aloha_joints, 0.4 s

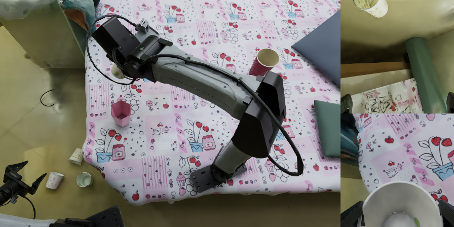R joints 33 97 84 -39 30 72, 417 -65 678, 73 -13 -68, -56 -68 -47, 72. L joints 54 164 90 -30 53 -57, 316 439 259, 56 -59 -59, 80 56 21, 91. Camera 5 19 1161, 35 -23 -91, -39 -92 8
[0.949, 2.867, 1.573, -0.530, 0.918, -1.000, 0.93, 0.570, 1.685, 1.471, -0.680, 0.527, 1.252, 0.73]

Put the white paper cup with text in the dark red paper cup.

[0.967, 2.984, 1.635, -0.410, 0.768, -1.187, 0.94, 0.488, 1.542, 1.337, -0.649, 0.616, 1.100, 0.71]
